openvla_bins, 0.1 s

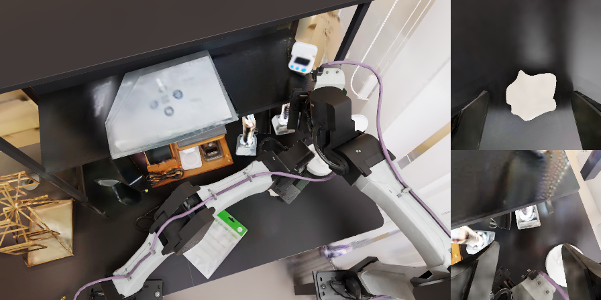R 205 -101 746, 1 -61 79, 100 -1 -1, 65. L 163 110 934, 30 14 94, 70 64 -32, 84. Camera 907, -2 -44 -90

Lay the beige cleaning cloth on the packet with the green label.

128 128 128 128 128 128 190 128 127 129 129 128 128 247
